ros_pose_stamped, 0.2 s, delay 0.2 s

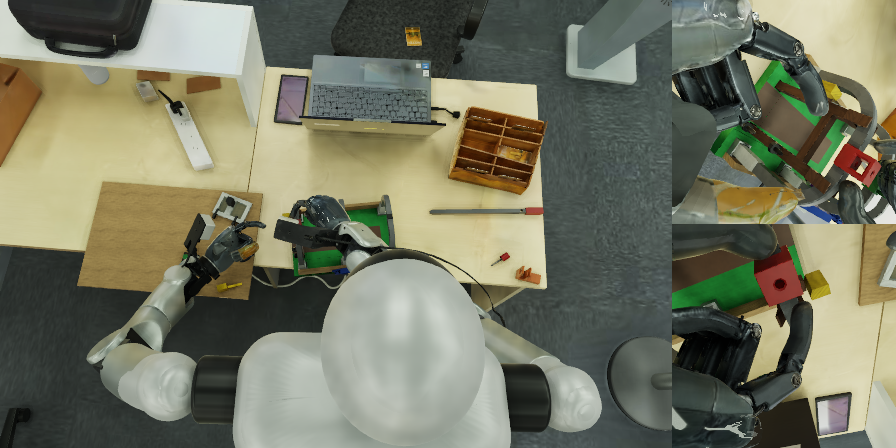R 374 152 171, -3 66 -75, 95 25 18, 33, tips 27 107 127, 18 146 136, 2 107 74, -19 110 78, -39 109 74. L 344 238 161, -7 -97 22, -86 18 48, 53, tips 55 -103 120, 62 -162 129, 28 -105 67, 7 -114 72, -12 -119 68. Camera -21 46 1323, 33 1 -94, 3 -100 0
right_pose: {position: {x: 0.3741, y: 0.1516, z: 0.1708}, orientation: {x: -0.545, y: -0.761, z: -0.276, w: 0.217}}
right_gripper: {position: 0.0330}
right_thumb: {thumb_x: 0.0266, thumb_y: 0.1072, thumb_z: 0.1269}
right_index: {index_x: 0.0181, index_y: 0.1463, index_z: 0.1361}
right_middle: {middle_x: 0.0020, middle_y: 0.1072, middle_z: 0.0741}
right_ring: {ring_x: -0.0195, ring_y: 0.1101, ring_z: 0.0776}
right_little: {little_x: -0.0395, little_y: 0.1087, little_z: 0.0743}
left_pose: {position: {x: 0.3442, y: 0.2380, z: 0.1609}, orientation: {x: 0.527, y: -0.332, z: 0.366, w: 0.691}}
left_gripper: {position: 0.0527}
left_thumb: {thumb_x: 0.0551, thumb_y: -0.1026, thumb_z: 0.1200}
left_index: {index_x: 0.0624, index_y: -0.1618, index_z: 0.1288}
left_middle: {middle_x: 0.0283, middle_y: -0.1049, middle_z: 0.0674}
left_ring: {ring_x: 0.0072, ring_y: -0.1140, ring_z: 0.0718}
left_little: {little_x: -0.0125, little_y: -0.1192, little_z: 0.0679}

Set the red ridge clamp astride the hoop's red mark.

right_pose: {position: {x: 0.3744, y: 0.1477, z: 0.1807}, orientation: {x: -0.545, y: -0.762, z: -0.275, w: 0.217}}
right_gripper: {position: 0.0397}
right_index: {index_x: 0.0181, index_y: 0.1473, index_z: 0.1363}
left_pose: {position: {x: 0.3442, y: 0.2379, z: 0.1609}, orientation: {x: 0.526, y: -0.333, z: 0.367, w: 0.691}}
left_gripper: {position: 0.0578}
left_thumb: {thumb_x: 0.0551, thumb_y: -0.1030, thumb_z: 0.1198}
left_index: {index_x: 0.0623, index_y: -0.1616, index_z: 0.1288}
